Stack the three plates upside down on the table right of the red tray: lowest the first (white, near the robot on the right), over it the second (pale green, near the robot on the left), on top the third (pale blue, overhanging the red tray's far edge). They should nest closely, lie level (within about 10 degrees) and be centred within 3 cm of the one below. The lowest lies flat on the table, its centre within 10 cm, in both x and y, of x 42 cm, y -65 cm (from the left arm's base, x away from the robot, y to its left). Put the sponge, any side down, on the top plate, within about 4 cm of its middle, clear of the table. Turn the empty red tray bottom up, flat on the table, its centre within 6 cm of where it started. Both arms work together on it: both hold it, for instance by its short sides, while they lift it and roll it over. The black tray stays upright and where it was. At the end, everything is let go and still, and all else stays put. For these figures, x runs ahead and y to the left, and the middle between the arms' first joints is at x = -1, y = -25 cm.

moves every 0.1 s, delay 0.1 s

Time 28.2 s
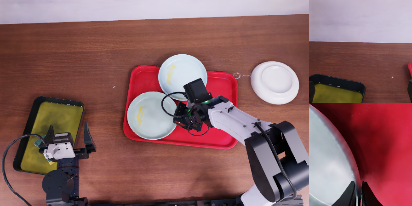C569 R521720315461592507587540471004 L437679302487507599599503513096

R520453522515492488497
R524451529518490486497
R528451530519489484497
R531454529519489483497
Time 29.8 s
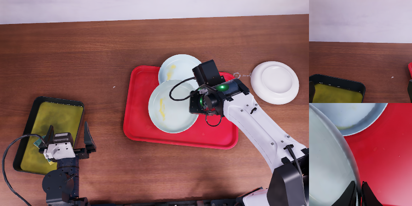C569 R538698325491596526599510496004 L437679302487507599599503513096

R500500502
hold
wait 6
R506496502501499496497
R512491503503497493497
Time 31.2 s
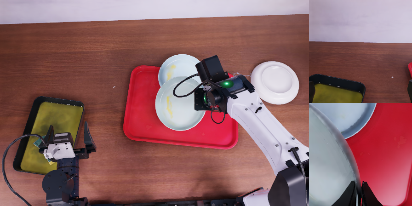C569 R545693328504595531600496501004 L437679302487507599599503513096

R537470511513490477497
R537472511512490476497
R537474511511490476497
R538475511511490476497
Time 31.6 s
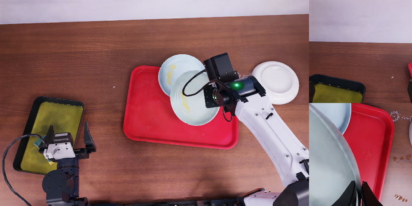C569 R555684332519588544596475509004 L437679302487507599599503513096

R538478508510491475497
R539484504509491474497
R539489502507491473497
R540491501505491473497
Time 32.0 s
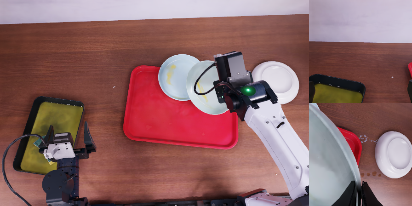C569 R565676338531574559588454511004 L437679302487507599599503513096

R539491500505491473497
R538492499504491473497
R536495498503491473497
R535499499503491473497
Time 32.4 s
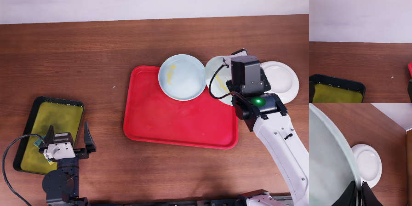C569 R576671342542557571574434510004 L437679302487507599599503513096

R534502499502491473497
R533504498501491473497
R531505498500491473497
R529506499500490474497
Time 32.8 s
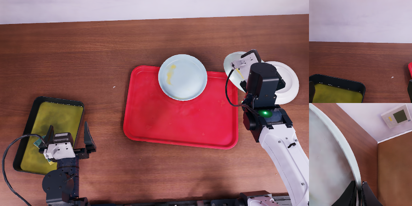C569 R588667344550536579555416504004 L437679302487507599599503513096

R526507501500489475497
R523509503499488476497
R521515505498487476497
R519524508497487477497
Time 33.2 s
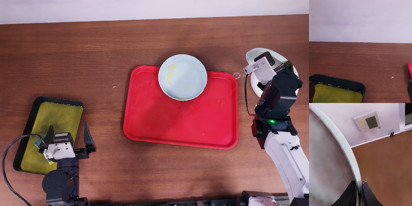C569 R601661346553513584532405495004 L437679302487507599599503513096

R518532509497486477497
R516534510497486478497
R505532506494488485497
R500533506494488487497
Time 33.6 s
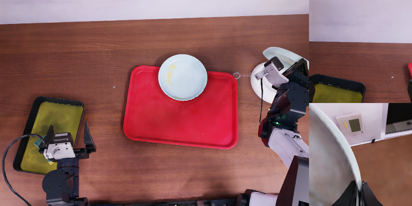C569 R611666349548497588509401492004 L437679302487507599599503513096

R500526504498489488497
R503528505498490489497
R499529502495492493497
R494526501495493496497
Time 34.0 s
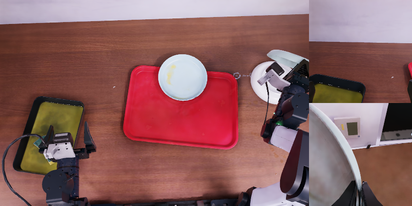C569 R614670350543491590499401490004 L437679302487507599599503513096

R491521499497494498497
R492523498497495499497
R494525497496496500497
R494525497496496500497
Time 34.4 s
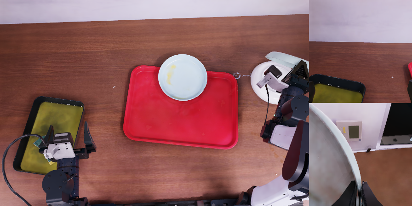C569 R613673351540489591497401489004 L437679302487507599599503513096

R494521497496497500497
R494521496496497501497
R494519496497497501497
R493518496497497501497
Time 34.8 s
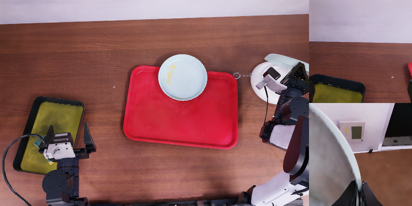C569 R614675351539488591496401489004 L437679302487507599599503513096

R493517496496498501497
R493515495496498501497
R493513495497498501497
R494513495497498501497
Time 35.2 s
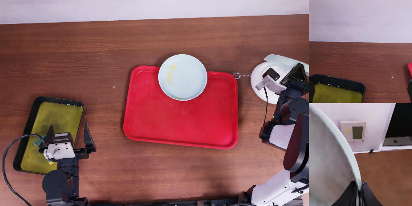C569 R614676351539489591496401490004 L437679302487507599599503513096

R493513495497498501497
R494511497497498501497
R496507499
R498503500
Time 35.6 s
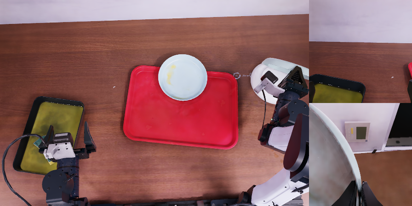C569 R613678350538491592497400492004 L437679302487507599599503513096

R499503500
R499503500
R499503500
R499502500
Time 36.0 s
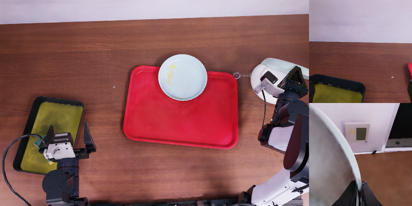C569 R612678350538491592497400492004 L437679302487507599599503513096

R500502499
R500502499
R500502500
R500502500
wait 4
R499489499501500500540
R499477497502500500540
R497472492501500500540
R495465488503500499521
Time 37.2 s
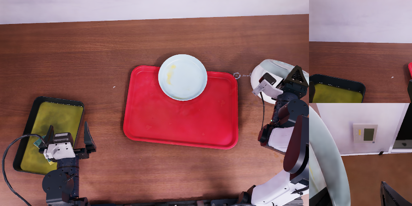C569 R612680349537498593499400498050 L437679302487507599599503513096

R493480484500500501512
R493496481496500502500
R493506481494501503500
R493506482495501502500
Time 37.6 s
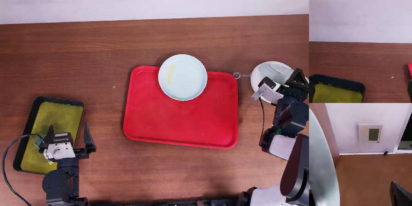C569 R609683343537509593504400508062 L437679302487507599599503513096

R494505484497501502500
R496506485498501501500
R497508488496501502500
R498510491493501503500
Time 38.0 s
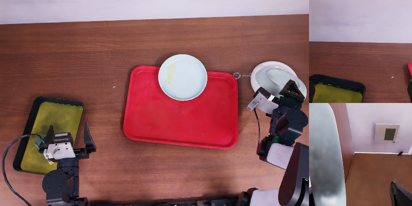C569 R607692337536521591508402519062 L437679302487507599599503513096

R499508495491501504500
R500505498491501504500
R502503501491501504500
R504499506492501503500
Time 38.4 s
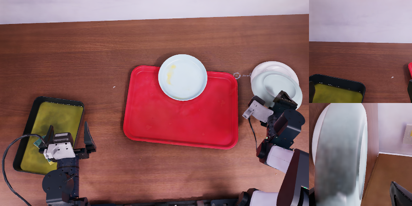C569 R604706332532547582518412544062 L437679302487507599599503513096

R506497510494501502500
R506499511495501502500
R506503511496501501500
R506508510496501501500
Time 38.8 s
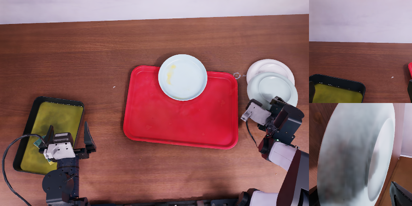C569 R604713331529559575523419555062 L437679302487507599599503513096

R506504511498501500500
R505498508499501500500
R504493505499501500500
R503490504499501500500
